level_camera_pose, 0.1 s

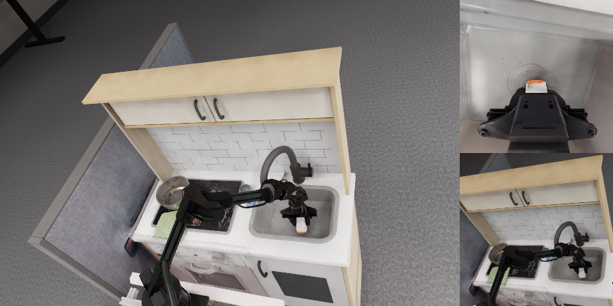R -82 924 556, 1 100 0, 99 -1 -15, 26. Camera 952, -23 70 67, 95 31 0
R479731389501600500599499485026

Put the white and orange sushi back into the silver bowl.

R479729389501600500599499485013
